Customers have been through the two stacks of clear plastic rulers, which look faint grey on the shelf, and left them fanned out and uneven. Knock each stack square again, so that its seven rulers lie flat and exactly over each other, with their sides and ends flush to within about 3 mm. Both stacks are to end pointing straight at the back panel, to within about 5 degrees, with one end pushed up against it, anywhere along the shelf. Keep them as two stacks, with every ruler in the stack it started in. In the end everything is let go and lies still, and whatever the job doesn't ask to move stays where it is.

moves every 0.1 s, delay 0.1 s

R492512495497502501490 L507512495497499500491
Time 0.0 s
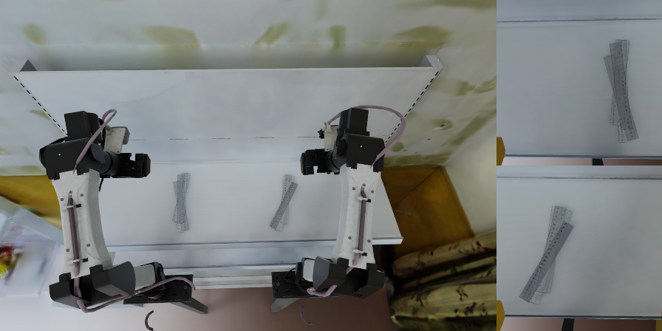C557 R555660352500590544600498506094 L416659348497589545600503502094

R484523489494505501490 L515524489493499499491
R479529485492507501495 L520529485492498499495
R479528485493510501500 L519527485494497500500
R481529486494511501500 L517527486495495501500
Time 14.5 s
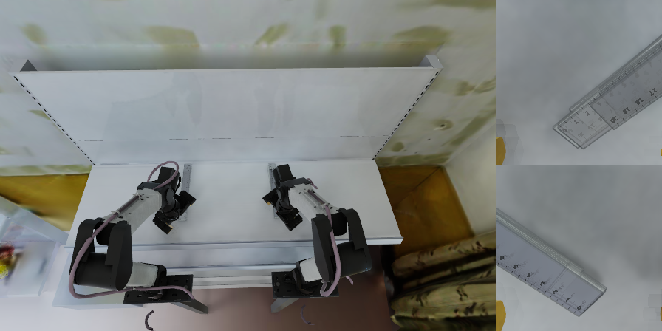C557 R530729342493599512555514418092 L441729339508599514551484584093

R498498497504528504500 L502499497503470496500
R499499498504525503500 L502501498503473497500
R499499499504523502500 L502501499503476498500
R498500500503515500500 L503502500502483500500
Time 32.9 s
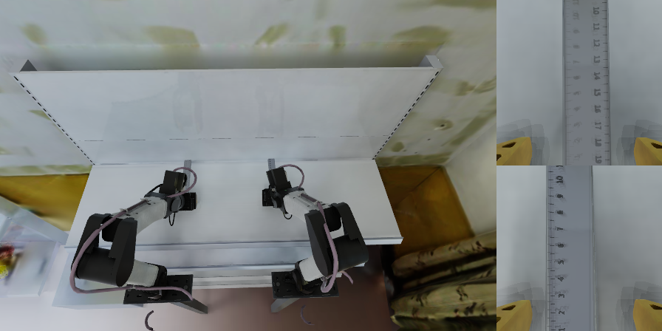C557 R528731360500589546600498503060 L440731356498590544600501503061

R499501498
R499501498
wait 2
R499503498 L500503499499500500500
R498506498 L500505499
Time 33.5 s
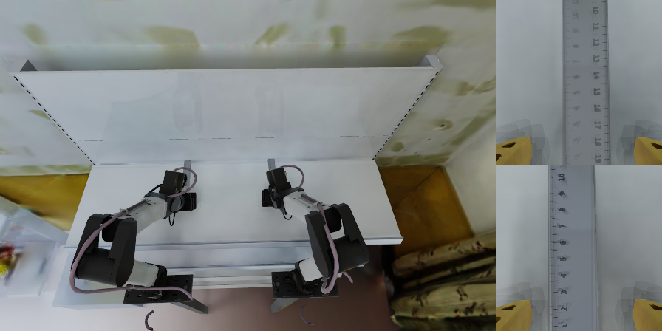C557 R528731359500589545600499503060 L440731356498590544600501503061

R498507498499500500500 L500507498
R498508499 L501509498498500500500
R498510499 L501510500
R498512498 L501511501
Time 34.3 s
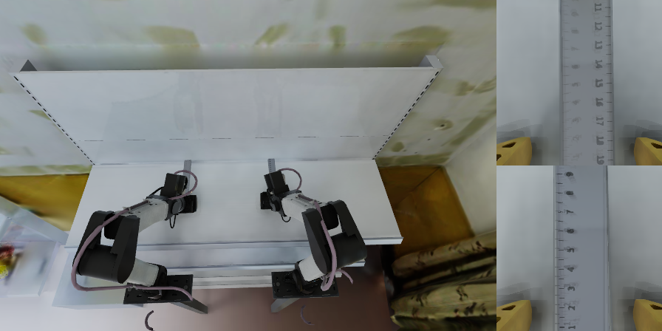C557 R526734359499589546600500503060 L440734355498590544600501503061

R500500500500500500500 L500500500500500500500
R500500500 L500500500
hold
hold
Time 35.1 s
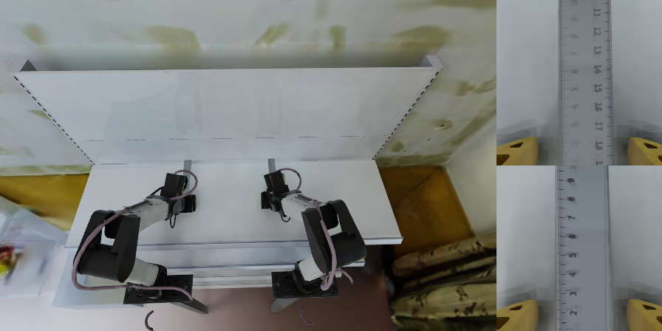C557 R526734359499589546600500503045 L440734355498589545600501503046

R500504501500500500482 L500506500499500500482
R500504500500500500492 L500506499499500500492
R500504501 L500505499
R500504500 L500506499
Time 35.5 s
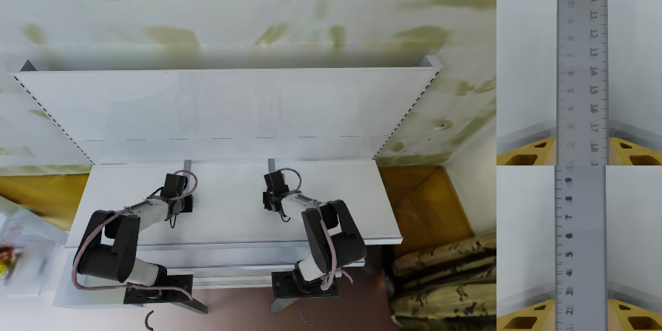C557 R526734359499589546600500503028 L440734355498589545600500503028

R500504500 L500506499
R500504500500500500511 L500506499499500500512
R500504501500500500511 L500506499499500500512
R500504501500500500506 L499506499499500500506
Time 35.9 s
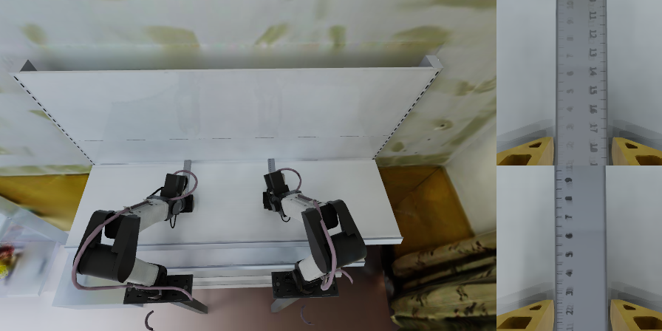C557 R526734359499589547600500503038 L441734355499589545600500503039

R501504499 L499506499
R501504499 L499506499
R501504499 L499506498
R501481499502500500540 L499482498501500501540
R501459498505500500540 L499459497504500501540
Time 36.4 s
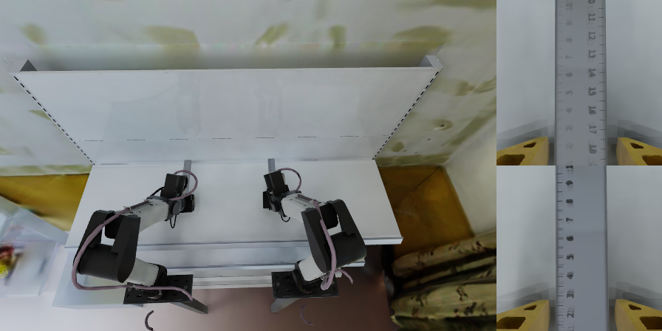C557 R527733357500590544600499503068 L440733352499591542600500502070

R500439502509500500519 L500438503509500500519
R496426512514500501500 L502424516515499499500
R498425512514501501500 L502422516515499500500
R501428508513502500500 L500425512513499501500
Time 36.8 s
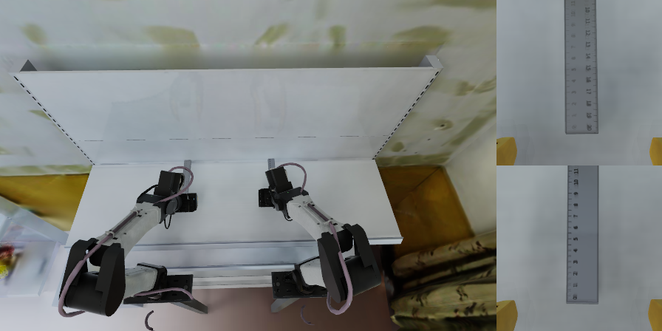C557 R526716356497587550600500505078 L441717351500588548600499502079

R503429506512502499500 L498426509513498501500
R503428506512502499500 L498425509513498501500
R504427505512502499500 L498424507512498501500
R504427504512502499500 L497424506512498502500
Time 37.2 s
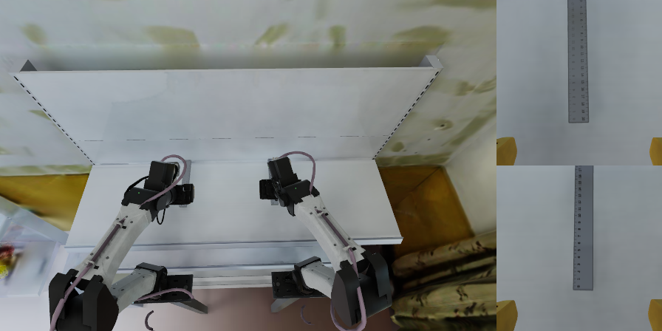C557 R526693355497583556600500505078 L441694350500584554600499501079

R505427502511503499500 L497424504512498502500
R505427501511503499500 L497424502512498501500
R504448503509503500500 L497445504510498501500
R504469504508502500500 L496466505508498501500
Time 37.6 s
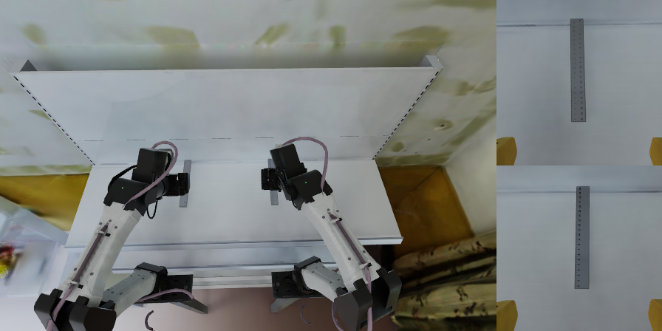C557 R526675354497578562600500504078 L442676350500579561600499501079

R504487503504502499500 L496484504504498502500
R504491502503502498500 L496488503503498502500
R504491502503502498500 L496487504504498502500
R504491502503502499500 L496487504504498502500
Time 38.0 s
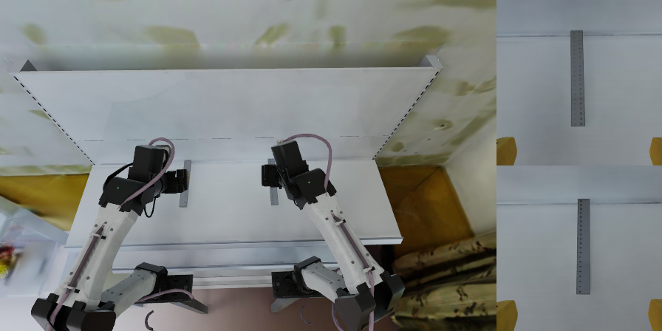C557 R526674354497578563600500504078 L441676350500579561600499501079

R505491502503502499500 L496487504504498501500
R504491502503502499500 L496487504504498501500
R504491502503502499500 L496487504504498501500
R504491502503502499500 L496487504504498501500
R504491502503502499500 L496487504504498501500
R505491502503502499500 L497487504504498501500
R504491502503502499500 L497488504503498501500
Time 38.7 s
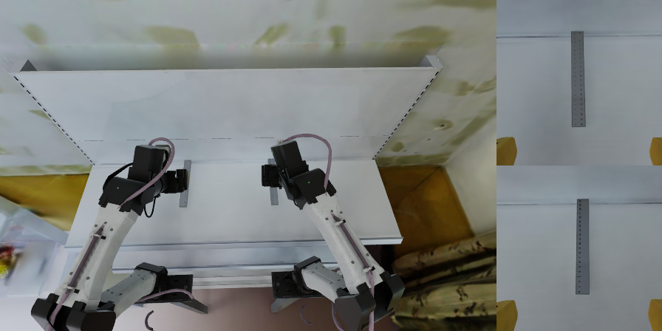C557 R527674354498577563600499504078 L441674350499578562600499502079

R503492502 L497492503502498501500
R502493502 L498494502
R502494502 L498496501
R502494501 L498496501
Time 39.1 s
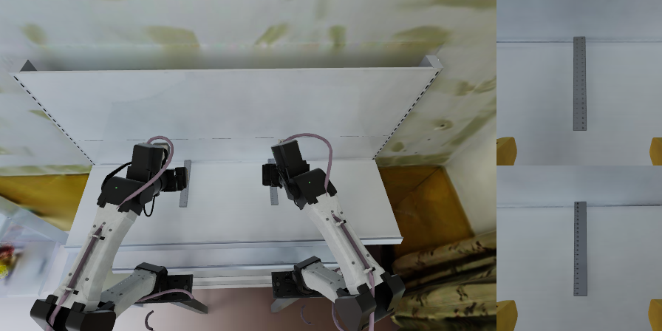C557 R527673354499577564600499503078 L441673350499578563600500503079

R501495501 L499496502
R501495501 L499496502
R501494501 L499496502
R501495501 L499496501
R501495501 L499496501
R501494501 L499497501
R501495501 L499498501
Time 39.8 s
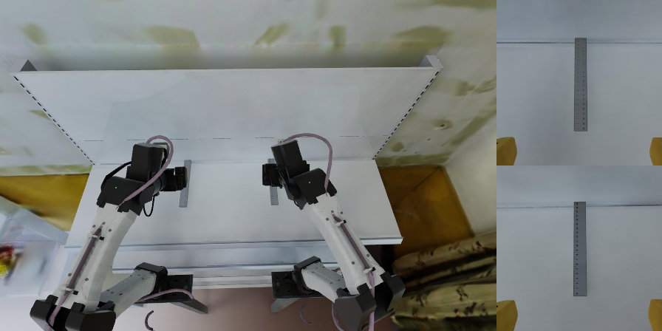C557 R527673355499577564600499503078 L441673350498578563600500503080

R501495501 L500498501
R501495501 L500498501
R501494501 L500498501
R501495501 L500498501
R501495501 L500498501
R501495501
R501496501
R501496501
R501496501
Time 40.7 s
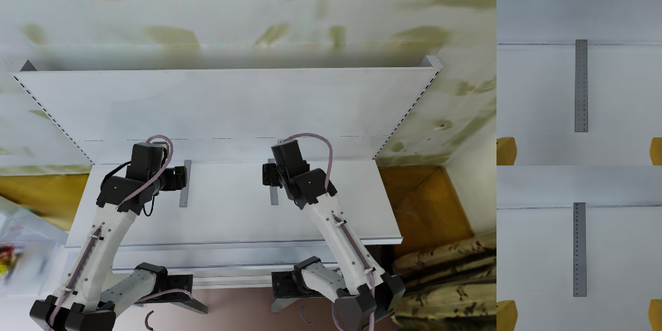C557 R527673355499577564600499503078 L441672351498577563600500503080

R501496501
R501496501
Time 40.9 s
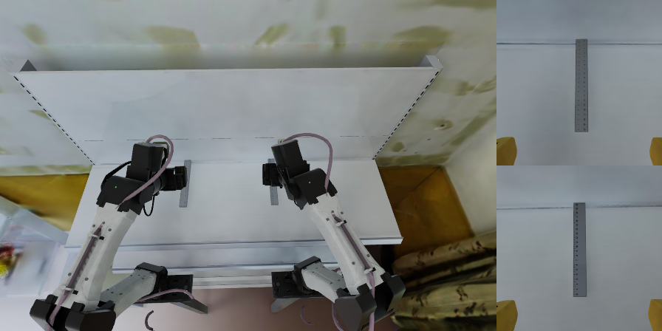C557 R527673355499577564600499503078 L441672351498577563600500503080

done
